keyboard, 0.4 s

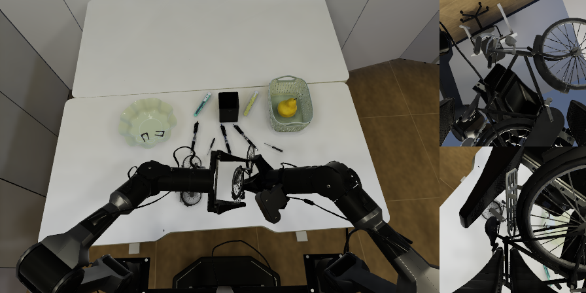R 61 664 198, -69 71 15, -47 -60 65, 3. L 48 640 197, 99 14 0, 7 -46 89, 99. Camera 960, -1 91 42, 100 1 0

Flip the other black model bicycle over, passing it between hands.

R> x3 L> x55
